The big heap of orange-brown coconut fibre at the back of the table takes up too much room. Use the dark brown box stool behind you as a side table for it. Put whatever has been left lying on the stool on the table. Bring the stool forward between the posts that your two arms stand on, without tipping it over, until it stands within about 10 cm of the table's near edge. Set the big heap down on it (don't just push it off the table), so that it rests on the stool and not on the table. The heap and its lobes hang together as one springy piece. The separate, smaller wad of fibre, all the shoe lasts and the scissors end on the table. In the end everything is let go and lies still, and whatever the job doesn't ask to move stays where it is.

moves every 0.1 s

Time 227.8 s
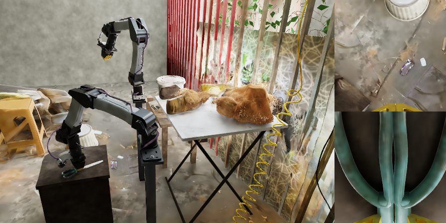C524 R384695505502600499441501581015 L395578659458588521563512577001

R502476498 L596443540505543487505
R507458497 L602454542504545489508
R508441498500501500490 L604461544503545492500
R506419505501502502490 L608471540503545494515
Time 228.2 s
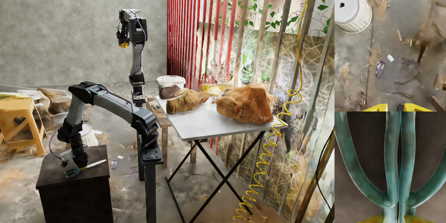C524 R389690502505600497441505581010 L426561673477588542592505540013

R504405511502503504490 L609477535504545496510
R512398514502505504490 L610482523504543497514
R523400514501507502490 L611483513505542497510
R533404512500508500490 L611480498506542497514
